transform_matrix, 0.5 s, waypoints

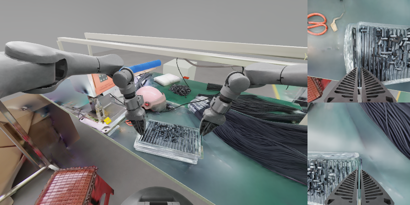R 386 -253 84, 6 20 -98, -27 -94 -21, 7. L 387 93 85, -5 -19 -98, -27 -94 20, 7. Base. Camera -117 23 617, 84 0 -54, 0 -100 0
right matrix: 0.962 -0.267 0.058 0.386 -0.273 -0.940 0.203 -0.253 0.000 -0.211 -0.977 0.084; gripper: 0.007
left matrix: 0.963 -0.265 -0.052 0.387 -0.270 -0.944 -0.190 0.093 0.001 0.197 -0.980 0.085; gripper: 0.007
base: 0.000 0.000 0.000

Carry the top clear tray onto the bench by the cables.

right matrix: 0.962 -0.267 0.058 0.386 -0.273 -0.940 0.204 -0.253 0.000 -0.212 -0.977 0.084; gripper: 0.000
left matrix: 0.963 -0.265 -0.052 0.387 -0.270 -0.944 -0.191 0.093 0.002 0.198 -0.980 0.085; gripper: 0.000
base: -0.017 -0.018 -0.027
